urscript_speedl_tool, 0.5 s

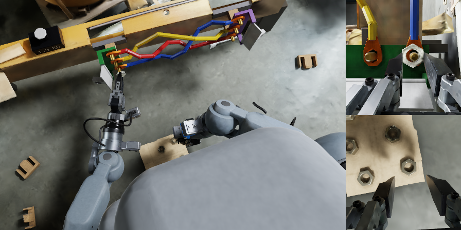R 30 1147 119, -37 93 -9, -22 1 98, 42. L -171 981 302, 9 -1 100, 1 100 1, 25. Camera 1206, 0 98 17, 100 0 0

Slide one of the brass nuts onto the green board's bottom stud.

speedl(in_tool([0.000, 0.000, 0.000, 0.00, 0.00, 0.00]), a=5) # right
rq_move(148) # right
speedl(in_tool([-0.011, 0.001, 0.028, 0.00, 0.00, 0.00]), a=5) # left
rq_move(255) # left
